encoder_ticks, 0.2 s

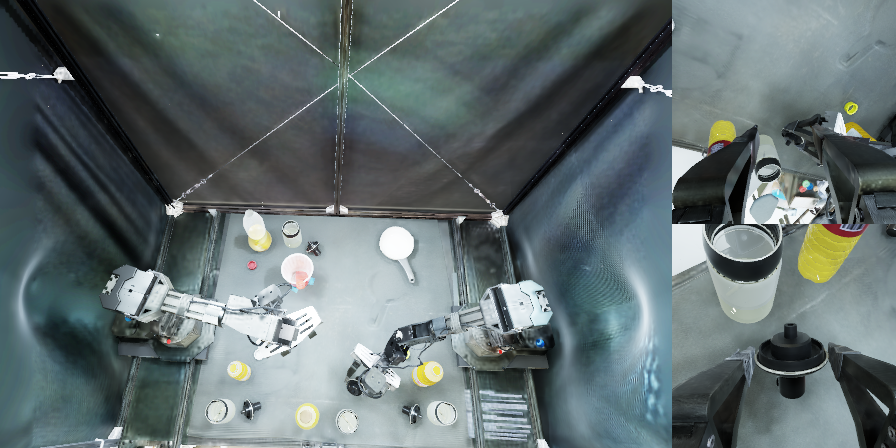R joints 8 6 44 -82 -27 43, -158 -69 74, -53 54 -65, 59 79 17, 55. L joints -13 1 -8 9 88 -136, -62 77 274, 13 -19 -97, 52 -82 22, 41. Camera -221 8 1250, 44 -1 -90, 3 -100 2
2141,2117,2544,1118,1745,2538,55,1899,2060,1962,2155,3047,499,41

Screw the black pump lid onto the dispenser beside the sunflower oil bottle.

2154,2091,2572,1236,1781,2558,34,1899,2060,1962,2155,3047,499,41
